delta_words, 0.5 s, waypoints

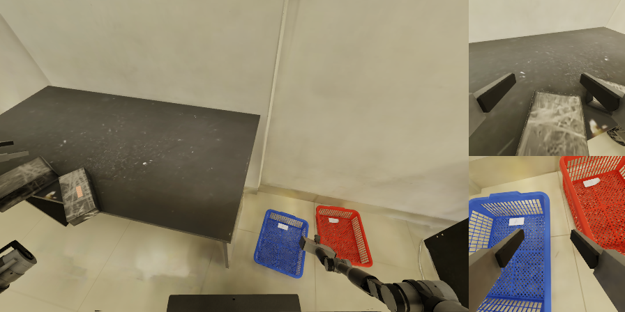R 423 1140 396, 13 79 60, 93 11 -35, 59. L -685 459 440, 44 48 76, 87 1 -50, 82. Base. Camera 1316, 0 75 67, 100 0 0

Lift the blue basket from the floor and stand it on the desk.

R down 22 near 1 open 1 L up 2 near 1 tipaway 0 open 1 B500500500
